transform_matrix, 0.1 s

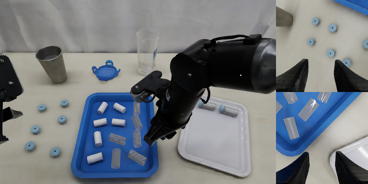R 263 -84 120, 13 8 -99, 73 -68 4, 35. L 280 267 176, 54 -1 -84, -75 -45 -48, 36. Camera 19 -16 506, 68 0 -73, 1 -100 1
right matrix: 0.674 0.728 0.126 0.263 0.724 -0.685 0.082 -0.084 0.146 0.036 -0.989 0.120; gripper: 0.035
left matrix: 0.376 -0.754 0.539 0.280 -0.891 -0.453 -0.013 0.267 0.254 -0.476 -0.842 0.176; gripper: 0.036

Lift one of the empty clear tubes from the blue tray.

right matrix: 0.604 0.795 0.056 0.249 0.794 -0.607 0.041 -0.053 0.066 0.020 -0.998 0.100
left matrix: 0.315 -0.823 0.472 0.289 -0.933 -0.360 -0.006 0.259 0.175 -0.439 -0.881 0.165
